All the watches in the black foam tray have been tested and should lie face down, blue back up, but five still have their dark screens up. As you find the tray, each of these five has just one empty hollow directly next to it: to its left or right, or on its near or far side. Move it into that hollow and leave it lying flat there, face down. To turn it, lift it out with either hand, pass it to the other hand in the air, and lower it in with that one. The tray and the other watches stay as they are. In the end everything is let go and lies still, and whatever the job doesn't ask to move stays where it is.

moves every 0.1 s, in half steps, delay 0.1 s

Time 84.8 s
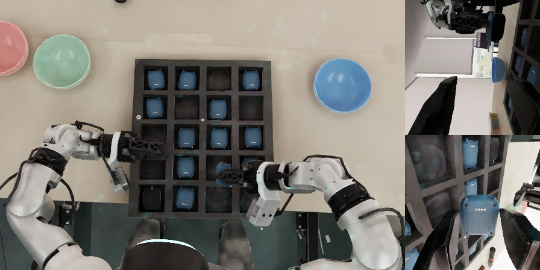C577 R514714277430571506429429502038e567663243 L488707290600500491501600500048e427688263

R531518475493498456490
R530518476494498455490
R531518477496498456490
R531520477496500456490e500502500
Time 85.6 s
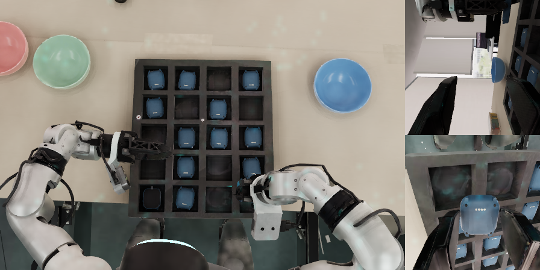C577 R526721269481598501402481501038e566661243 L488707290600500490500600500048e427688263

R517516489499500479490
R513516490499500484490
R511518492499500484490
R513518493499500484490
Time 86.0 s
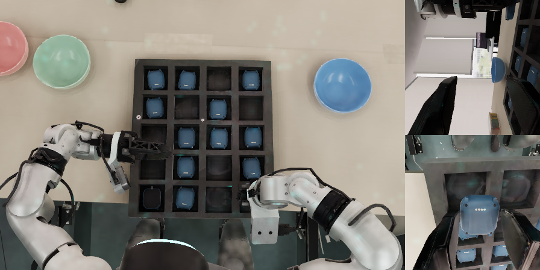C577 R528723268490600501400490501038e566661244 L488707290600500490500600500048e427688263

R513518493497500486490
R513518493497500486490
R511516494499498487490
R508510494500498492490
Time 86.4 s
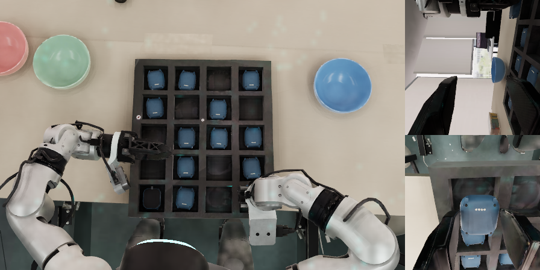C577 R529726267497600500400497501038e565662246 L488707290600500491500600500048e427688263

R507506496
R506504497
R506504497
R506502497
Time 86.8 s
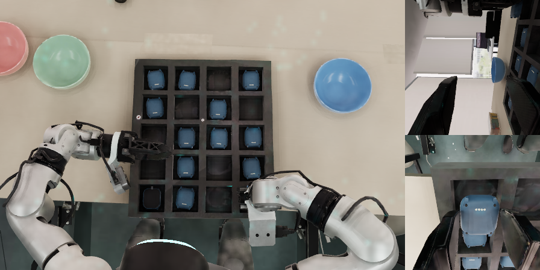C577 R529727267499600500400499500038e565662246 L488707290600500491500600500048e427688263

R506502497
R503502497
hold
hold
hold
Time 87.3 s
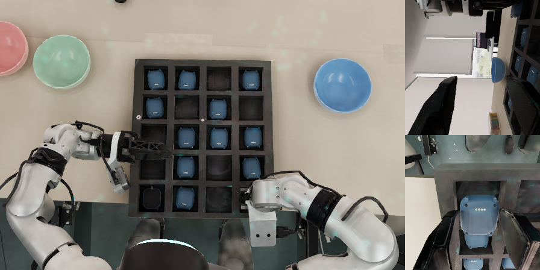C577 R530727266500600500400500500038e565662246 L488707290600500491500600500048e427688263

hold
R500506500
R500512500
R500514500
R499512501
R499512501
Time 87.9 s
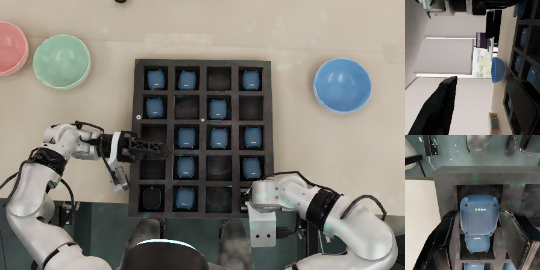C577 R530729266501600500400501500038e565663247 L488707290600500491500600500048e427688263

R499514501
R499510501
R500510503
R500514503
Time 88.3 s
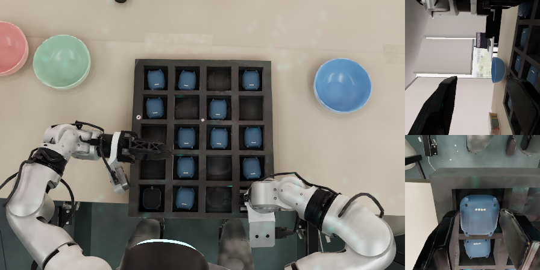C577 R530731266501600500400501500038e565664248 L488707290600500491500600500048e427688263

R500512503
R500510503
R500512503
R500510503
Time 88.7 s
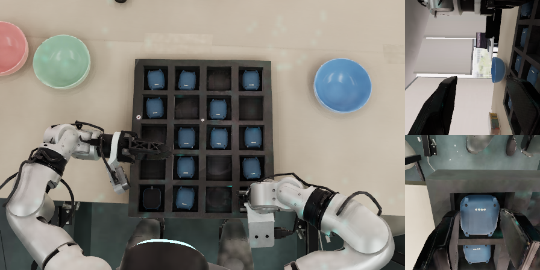C577 R530734265501600499400501499038e564665248 L488707290600500491500600500048e427688263

R500512503
R500512503
R500510503
R501504504
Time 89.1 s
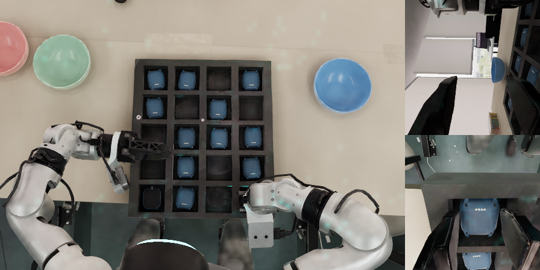C577 R530736265501600499400501499038e564666249 L488707290600500491500600500048e427688263

hold
hold
hold
R500500500499502501514
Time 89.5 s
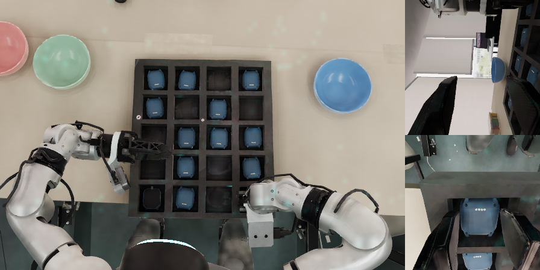C577 R530736266501600500400501500038e564666249 L488707290600500491500600500048e427688263

R500500500499502501505
hold
hold
R501486501 L494500500501498504500
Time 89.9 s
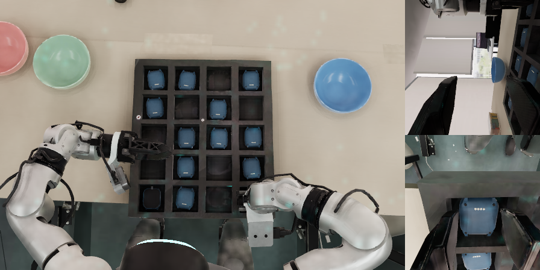C577 R530736266500600500400500500040e564666249 L488707290600500491500600500048e427688263

R501472501 L492500500501498507500
R496448501 L482500501501498513500
R490432499 L475498500501500518500
R459444496 L469500500503500523500
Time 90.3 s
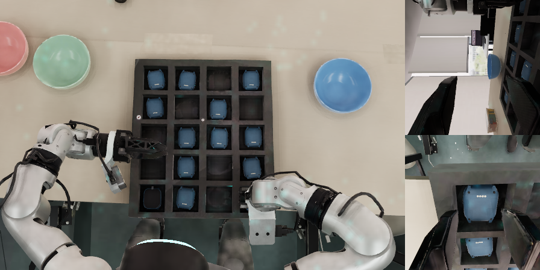C577 R530728268501600501400501502042e564663249 L484707291599508493492600502048e426686262

R434462496 L469504497501502524500
R418474497 L472506497501502524500
R448482501 L480506497500502517500
R445488501500504500506 L479508499501500516500
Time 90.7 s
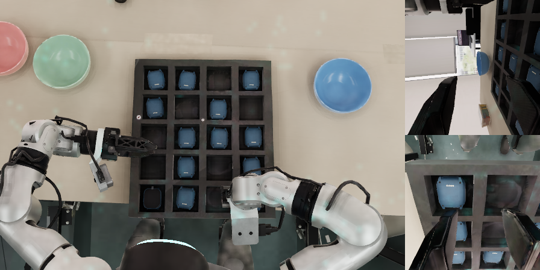C577 R520724267501600500400501499042e559661254 L479707291598520493481598503048e424682261

R434490504500504500506 L475508500501500518500
R417490504e442510555 L467506501503500523500
R446492506e465512532 L479506501500500517500
R445494510503506503500 L479508501500498517500
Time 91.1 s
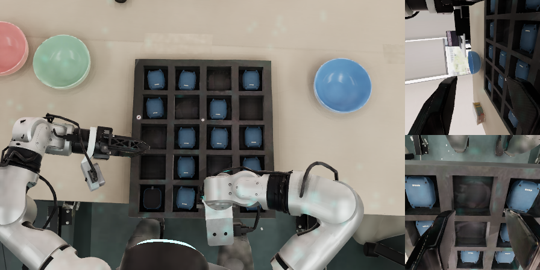C577 R508723267501600499400501498047e551661262 L475707291595530493471595505048e423679261

R435494511 L476508501500498517500
R417496510 L472506503503498520500
R443494511503506503500 L480506500500500514500e500478500
R443496511501506501500 L483506500500500511500e500478500
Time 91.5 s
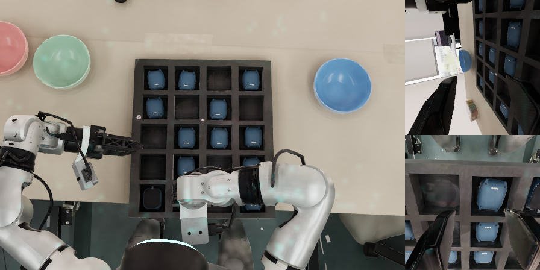C577 R496724267501600499400501499047e539663268 L471707291592540494461592507048e422676260

R435500511 L484510499499500513500
R425502510 L483510497497498511500
R445498513503504503500 L487508499499500510500
R455502511 L490506499499500507500
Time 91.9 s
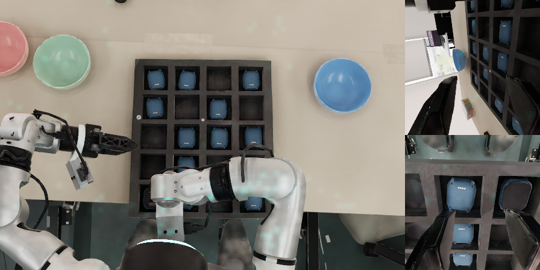C577 R486725268502600499400502499047e530665271 L469708292589544495456590506048e422673260

R462506510 L496504499
R466508508 L497504500
R472508508 L497504500
R476506507 L496504501
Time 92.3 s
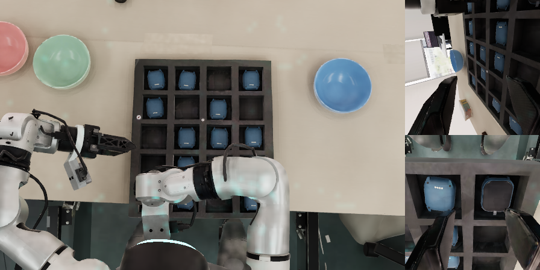C577 R480727268502600499400502499047e524667271 L468708291588546494454589506048e422673260

R479504507e487514501 L497502500500500503500e501488501
R482504507e490514501 Le503486500
R482502507
R480500508 L500506497
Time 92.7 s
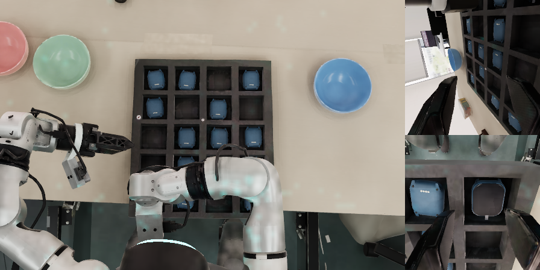C577 R477729269502600498400502500047e521670272 L467708292588548495452588507048e423671260

R483500506
R487498504
R493496504
R496494504
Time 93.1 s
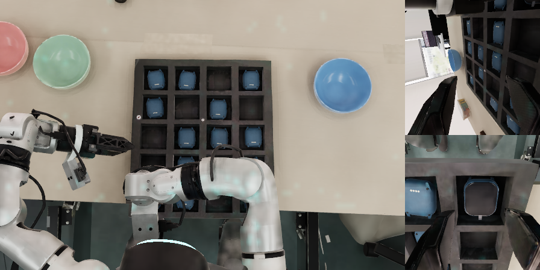C577 R476730269502600499400502500047e520670271 L467709292588547495453588506048e423672260

R494494503
R496494504
R496494504
R497496503
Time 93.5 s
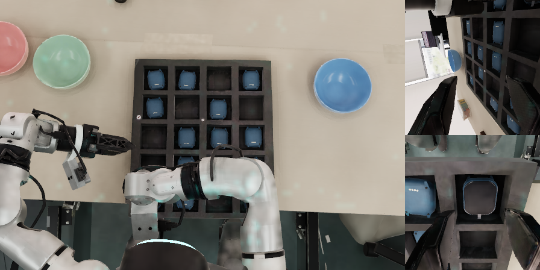C577 R475730269501600499400501501047e520670271 L467709292588548494453588506048e423672260

hold
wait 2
R501504501501500501495
R500510503501500501495
R501512501
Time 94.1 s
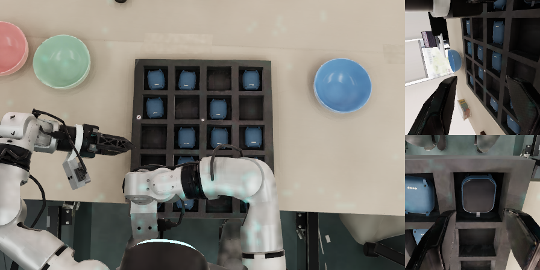C577 R475729270500600500400500501044e520670271 L467709292588548494453588506048e423671260

R501516499
R503518497
R503520497
R503516497
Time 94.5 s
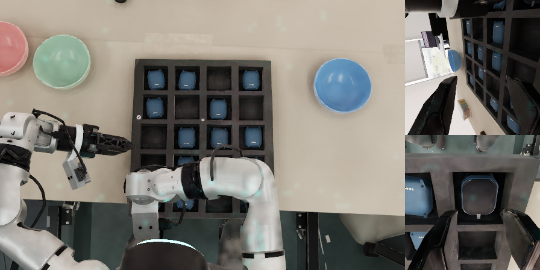C577 R475731270500600500400500500043e520671272 L467709292588548494453588506048e423671260

R500516497
R500518497
R500518497
R501512499
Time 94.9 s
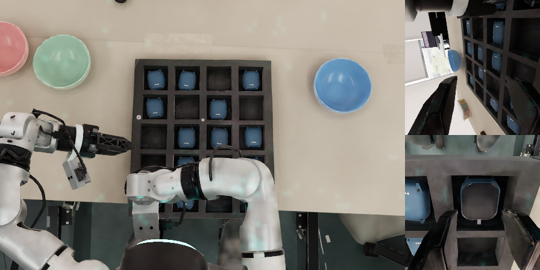C577 R475734270500600500400500500043e519673272 L467709292588548494453588506048e423671260

R503506497
R501504496
R501506496
R501506496
R501504496
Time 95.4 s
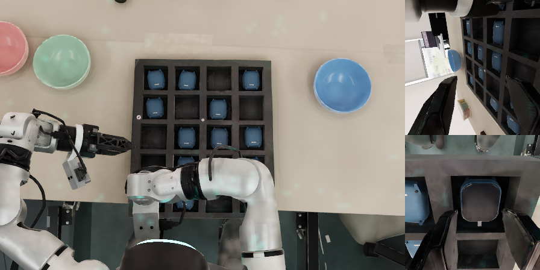C577 R475734270500600500400500500043e519673272 L467709292588548494453588506048e423671260

hold
hold
R501500499499500499495
R500500500499500499495
R499504499
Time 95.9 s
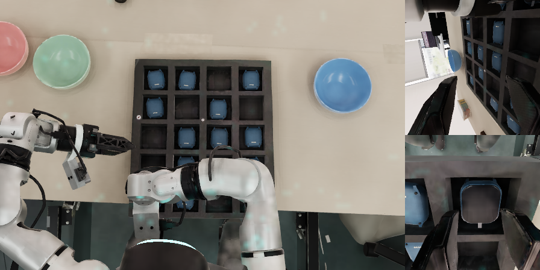C577 R475735270500600500400500500038e519673272 L467709292588548494453588506048e423671260

R500510500
R500512500
R500508500
R500504503
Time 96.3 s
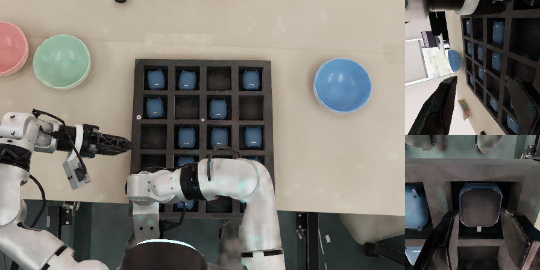C577 R475736270501600499400501501038e519674272 L467709292588548494453588506048e423671260

hold
hold
hold
hold
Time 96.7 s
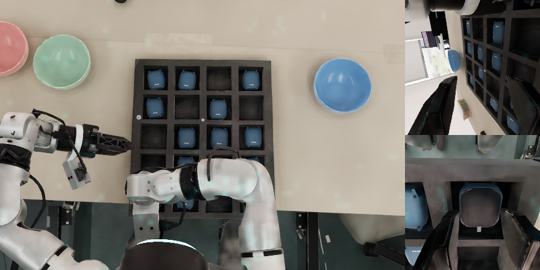C577 R475736270501600499400501500038e519674271 L467709292588548494453588506048e423671260

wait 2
R500502503501502501487
R500502503501502501487
R500502500500500500488
R500502503500500500488
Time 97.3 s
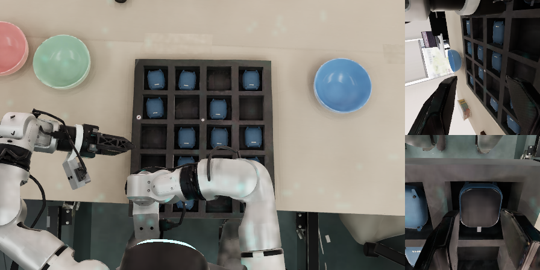C577 R475736270501600499400501500038e519674271 L467709292588548494453588506048e423671260

R500502500500500500488
R501496501
R500492503
R500476500
R500460503
R497434500
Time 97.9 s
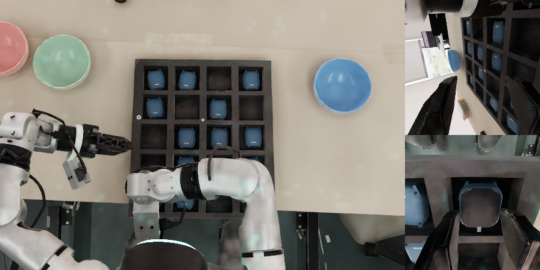C577 R475734270501600500400501500038e519673271 L467709292588548494453588506048e423671260

R496420496
R497432494497500503490
R504446499497500520490
R511454506500500537490
